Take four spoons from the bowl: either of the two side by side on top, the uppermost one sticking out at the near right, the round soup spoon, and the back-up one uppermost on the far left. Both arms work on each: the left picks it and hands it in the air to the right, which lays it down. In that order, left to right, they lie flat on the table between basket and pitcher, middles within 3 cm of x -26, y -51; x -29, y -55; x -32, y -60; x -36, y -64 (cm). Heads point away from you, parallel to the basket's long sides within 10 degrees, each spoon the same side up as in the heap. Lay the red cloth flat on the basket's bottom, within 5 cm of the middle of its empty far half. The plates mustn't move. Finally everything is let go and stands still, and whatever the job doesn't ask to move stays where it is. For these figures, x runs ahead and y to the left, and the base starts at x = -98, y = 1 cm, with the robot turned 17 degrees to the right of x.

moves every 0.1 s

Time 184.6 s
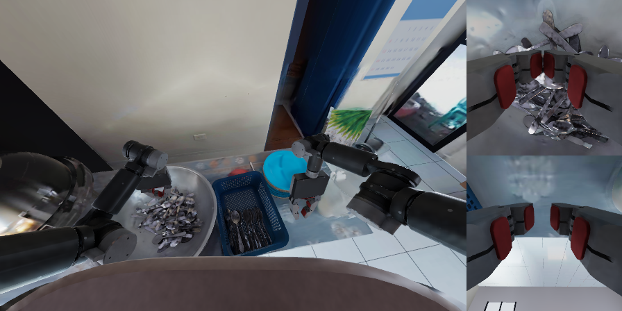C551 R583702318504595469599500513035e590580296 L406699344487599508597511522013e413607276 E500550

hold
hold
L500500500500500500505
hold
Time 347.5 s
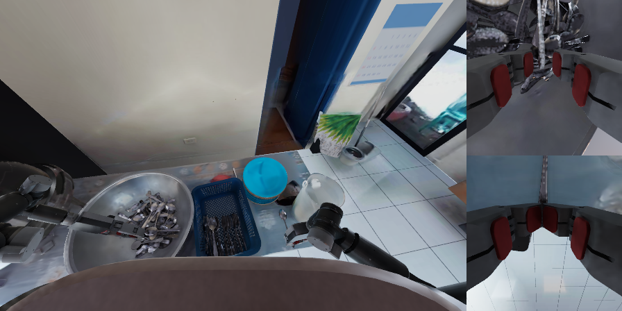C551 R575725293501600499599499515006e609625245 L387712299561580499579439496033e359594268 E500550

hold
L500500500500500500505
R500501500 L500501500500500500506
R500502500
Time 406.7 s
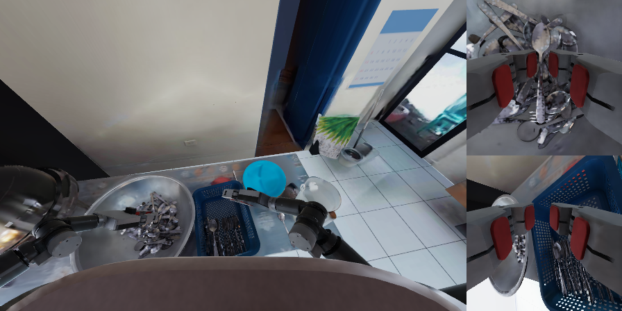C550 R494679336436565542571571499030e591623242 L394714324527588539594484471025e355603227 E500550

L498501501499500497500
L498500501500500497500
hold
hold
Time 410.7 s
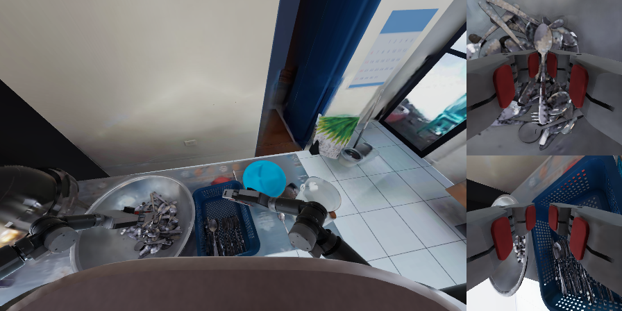C550 R494679336436565542571571499028e591623242 L393714325530587539594481471021e353600230 E500550

hold
L500499500500500500505
hold
R500499500500500500506
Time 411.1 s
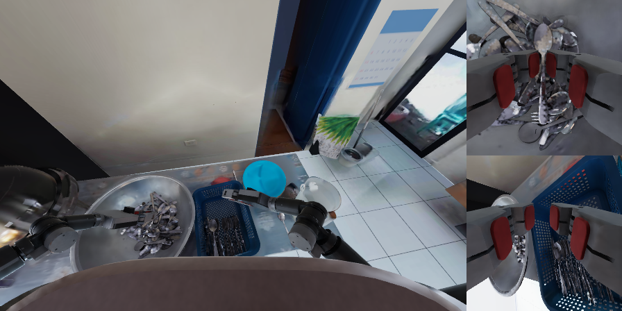C550 R494679336436565542571571499030e591623242 L393714325530587539594481471022e353600230 E500550

hold
hold
R500500500500500500506
hold
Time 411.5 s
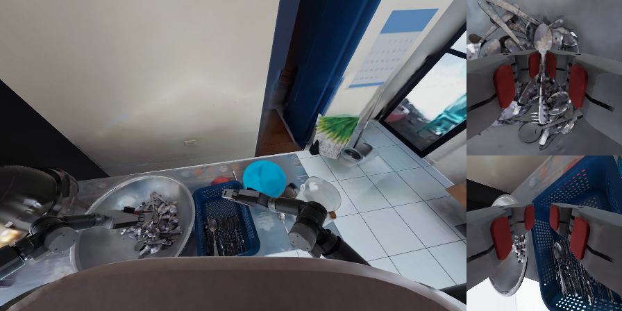C550 R494679336436565542571571499030e591623242 L393714325530587539594481471019e353600230 E500550

L500499500500500500506
hold
hold
L500500500500500500505
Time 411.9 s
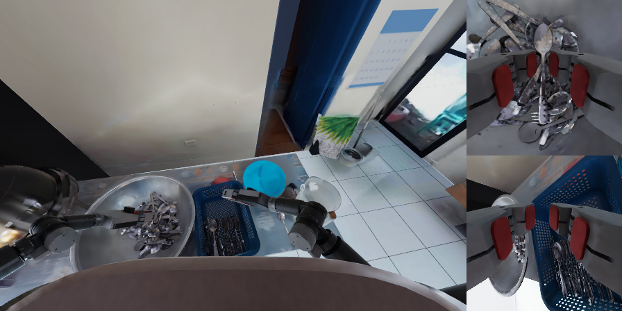C550 R494679336436565542571571499029e591623242 L393714324530587539594481471026e353600230 E500550

hold
R500499499500500500505
hold
hold
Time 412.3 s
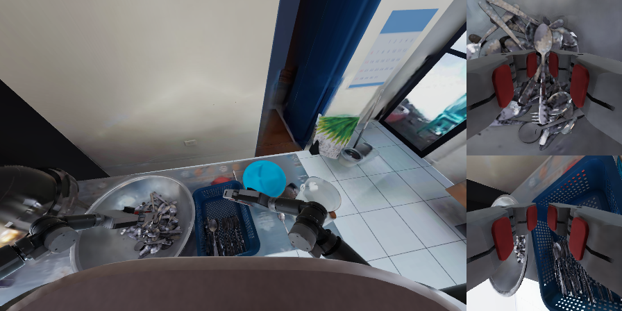C550 R494679336436565542571570499027e591623242 L393714325530587539594481471024e353600230 E500550

hold
hold
L500499500500500500505
hold
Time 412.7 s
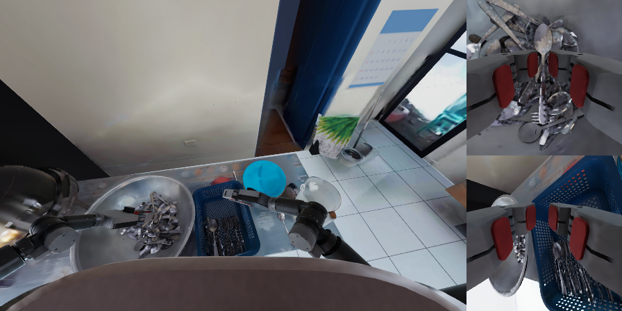C550 R494679336436565542571570499028e591623242 L393714325530587539594481471022e353600230 E500550

hold
hold
hold
R500499501500500500506
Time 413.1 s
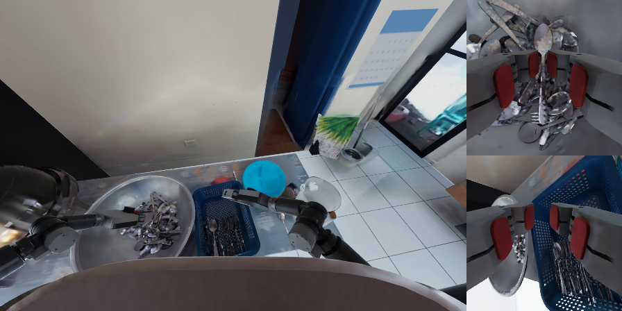C550 R494679336436565542571570499030e591623242 L393714325530587539594481471021e353600230 E500550

hold
hold
hold
hold
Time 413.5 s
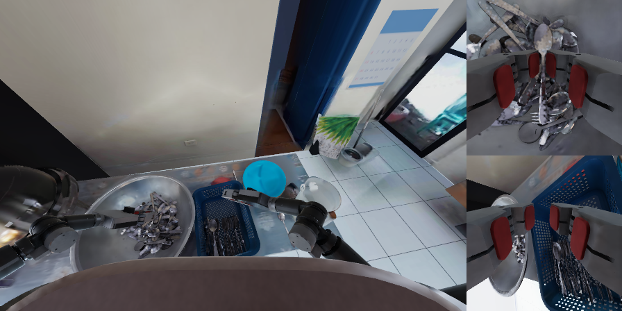C550 R494679336436565542571570499027e591623242 L393714325530587539594481471022e353600230 E500550

L500500500
L501501500
R500500500500500500505 L501502500
L501502501
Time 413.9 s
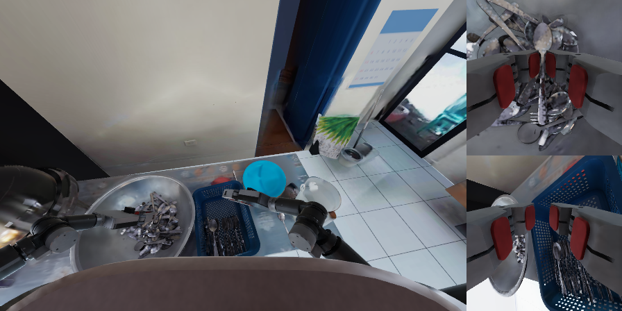C550 R494679336436565542571570499026e591623242 L393715325530587539594480471022e353600230 E500550

L501502501499500500506
L501502501
L501501501
L500501501
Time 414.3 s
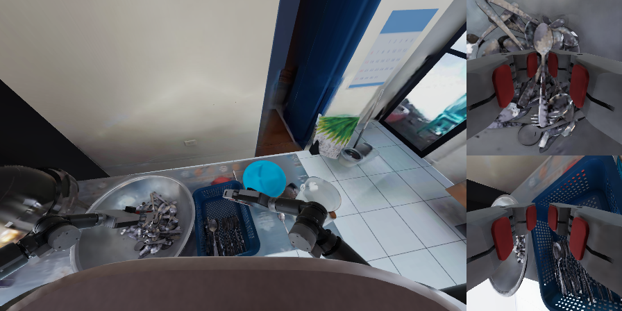C550 R494679336436565542571570499025e591623242 L394716325530587538594480471025e353601231 E500550

L501502501
L501502501
L501502501
L501501501500499499506
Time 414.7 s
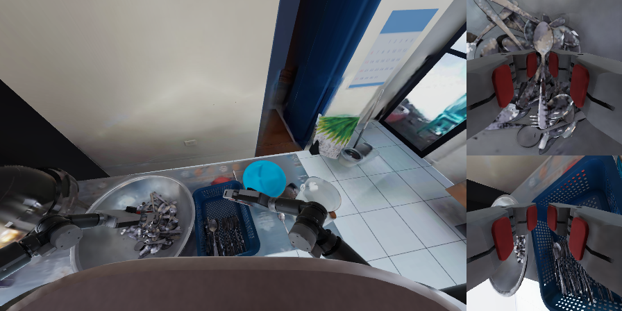C550 R494679336436565542571570499023e591623242 L394717325530587538594480472026e354601232 E500550

R500499499500500500505 L501502500
L500502501
L501501501
L501501501
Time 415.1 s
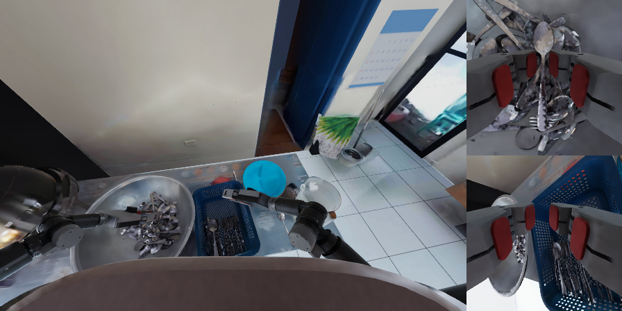C550 R494679336436565542571570499030e591623242 L394717326530587538594479472024e354602232 E500550

L501502501
L501502501
L501502500499500500505
R500500500500500500505 L501502500
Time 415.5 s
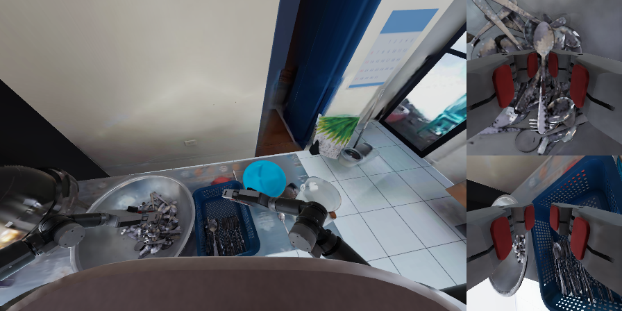C550 R494679336436565542571570499030e591623242 L395718326530587538594479472022e355602233 E500550

L501501501
L501501501500500500505
R500499500500500500505 L501502501
hold
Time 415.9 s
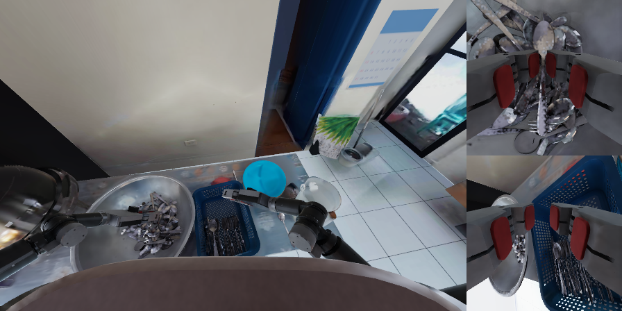C550 R494679336436565542571570499027e591623242 L395719326530588538594479473022e355603234 E500550

L500501501
L500501501
L501501501
L500500500
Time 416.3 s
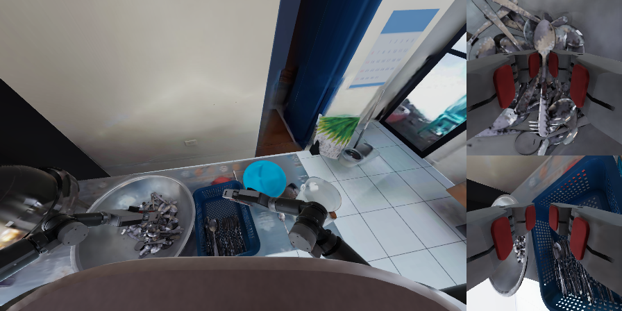C550 R494679336436565542571570499026e591623242 L395720327530588538594479473023e355603234 E500550

L500500500
R500500500500500500505 L500499500
L500498500
L501498499
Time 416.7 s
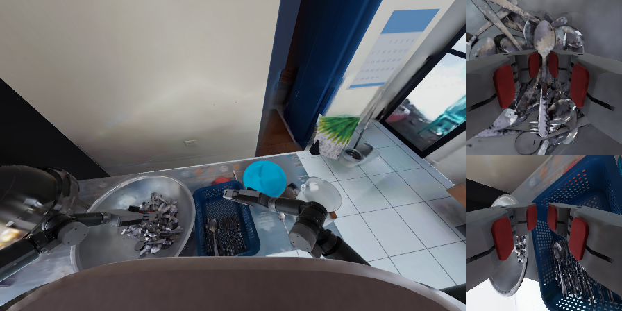C550 R494679337436565542571571499025e591623242 L395719327530587538594479472023e355603234 E500550

hold
hold
hold
hold
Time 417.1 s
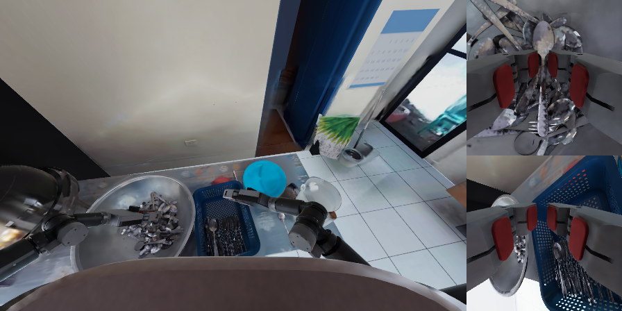C550 R494679337436565542571571499026e591623242 L395719327531587538594479472023e355603234 E500550

R500499500500500500506
hold
hold
hold
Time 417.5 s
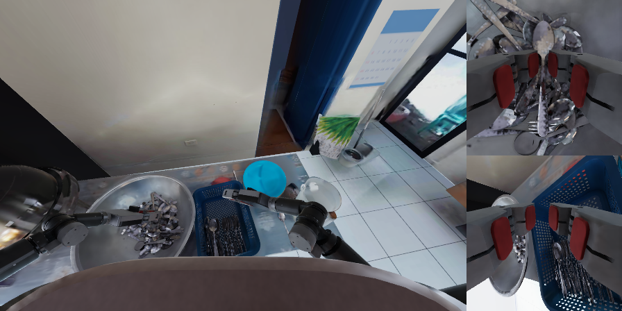C550 R494679337436565542571571499027e591623242 L395719327531587538594479472023e355603234 E500550

hold
hold
hold
R500499500500500500506
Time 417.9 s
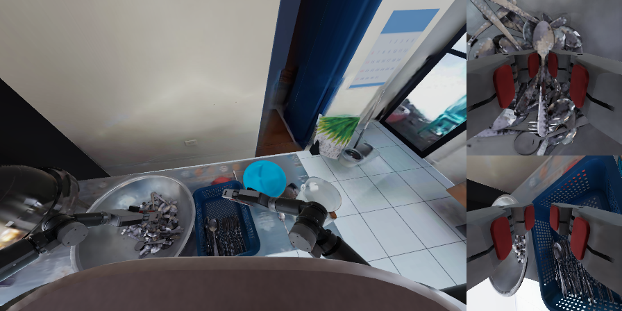C550 R494679337436565542571571499030e591623242 L395719327531587538594479472023e355603234 E500550

hold
hold
hold
hold
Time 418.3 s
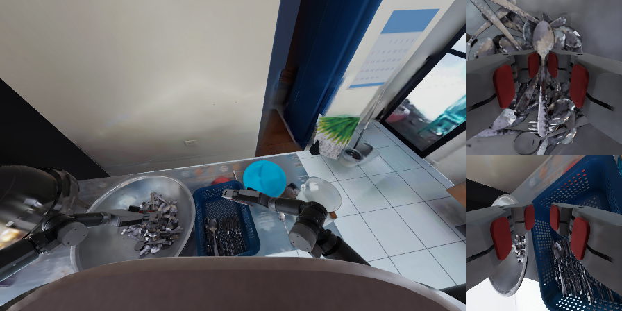C550 R494679336436565542571570499030e591623242 L395719327531587538594479472023e355603234 E500550

hold
hold
R500500500500500500505
hold
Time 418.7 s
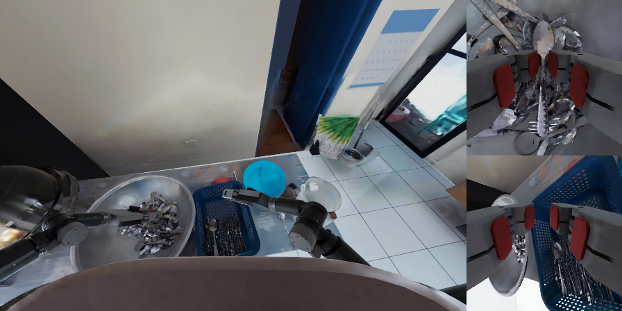C550 R494679336436565542571570499027e591623242 L395719327531587538594479472023e355603234 E500550

hold
hold
hold
hold
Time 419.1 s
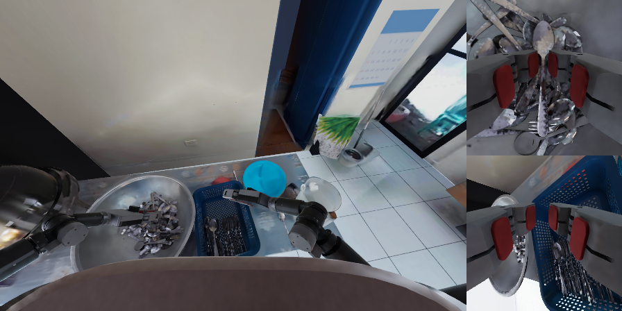C550 R494679336436565542571570499025e591623242 L395719327531587538594479472023e355603234 E500550

hold
R500499500500500500505
hold
hold
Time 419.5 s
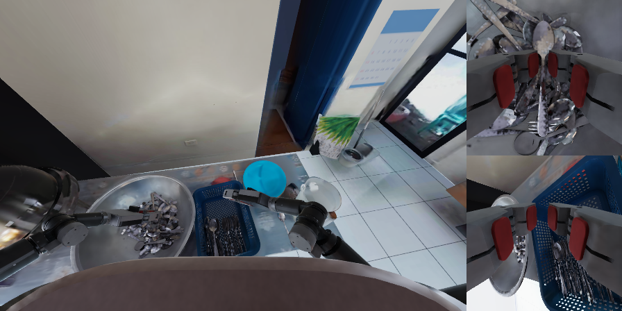C550 R494679336436565542571571499024e591623242 L395719327531587538594479472023e355603234 E500550

hold
R500500500500500500505
hold
hold
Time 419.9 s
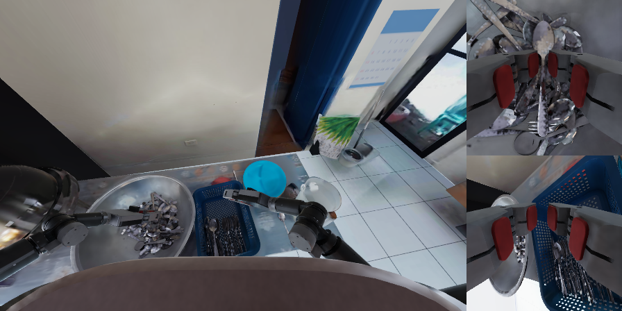C550 R494679336436565542571570499023e591623242 L395719327531587538594479472023e355603234 E500550

R500499500500500500505
hold
hold
hold
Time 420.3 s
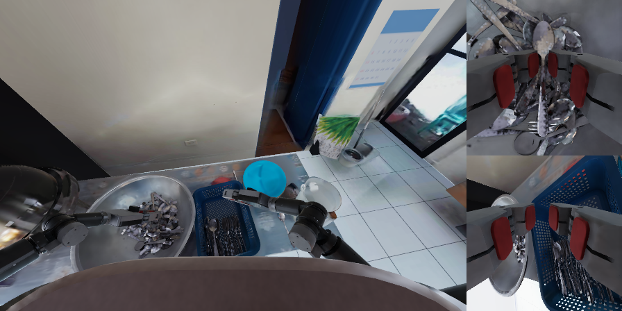C550 R494679336436565542571570499028e591623242 L395719327531587538594479472023e355603234 E500550

hold
hold
hold
R501500500500500500505
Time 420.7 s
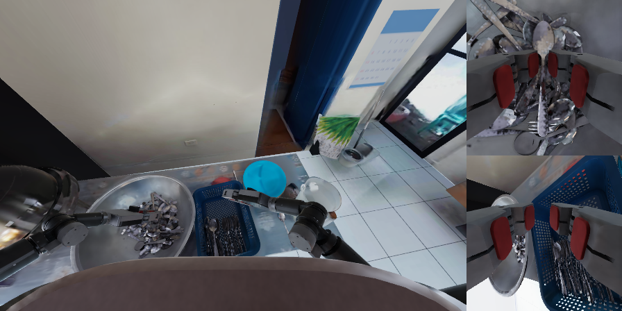C550 R494679336436565542571570499030e591623242 L395719327531587538594479472023e355603234 E500550

hold
hold
hold
hold
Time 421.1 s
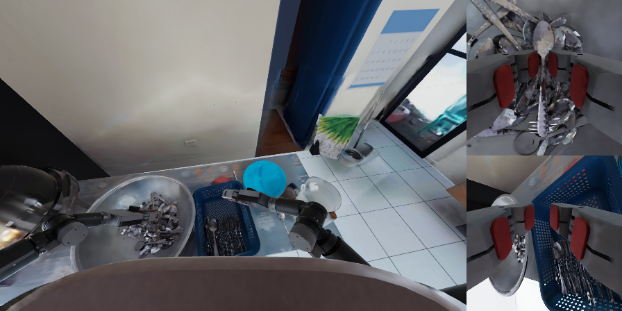C550 R494679336436565542571571499028e591623242 L395719327531587538594479472023e355603234 E500550

hold
hold
hold
hold
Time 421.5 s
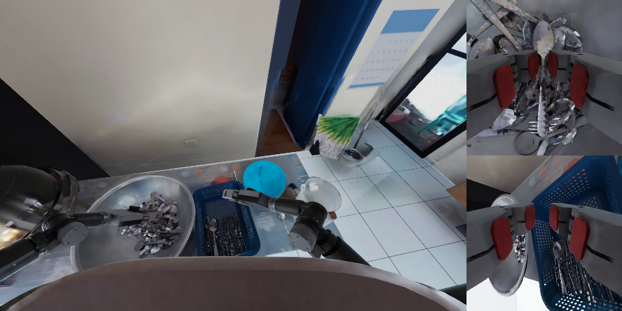C550 R494679336436565542571570499026e591623242 L395719327531587538594479472023e355603234 E500550

hold
hold
hold
hold
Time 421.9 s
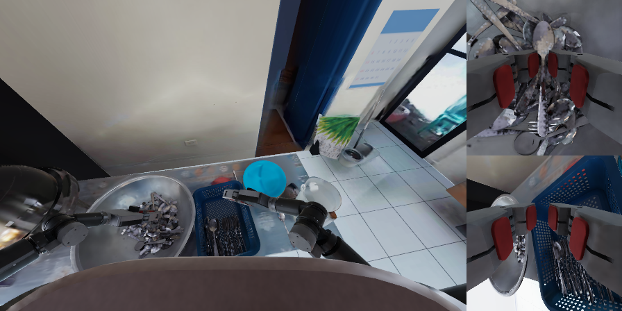C550 R494679336436565542571570499025e591623242 L395719327531587538594479472023e355603234 E500550

hold
R500499500500500500505
hold
hold
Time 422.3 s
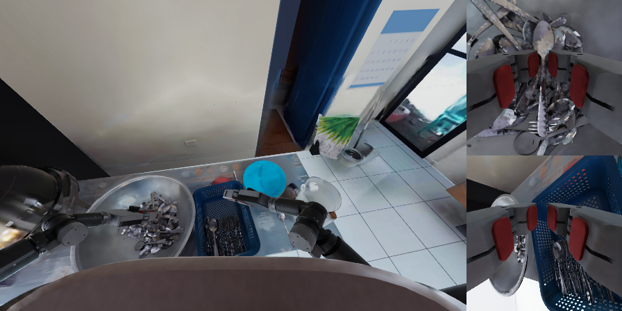C550 R494679336436565542571571499023e591623242 L395719327531587538594479472023e355603234 E500550

R500499500500500500505
hold
hold
hold
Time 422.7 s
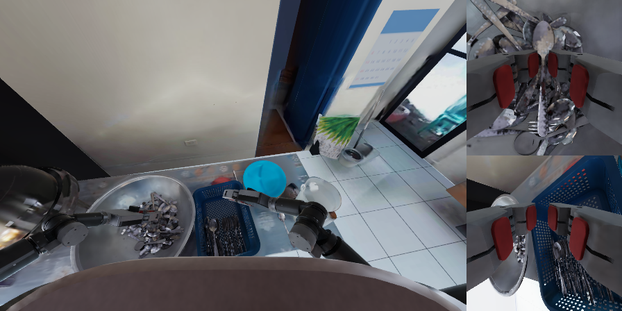C550 R494679336436565542571571499025e591623242 L395719327531587538594479472023e355603234 E500550

R500500500500500500505
hold
hold
R500499500500500500505
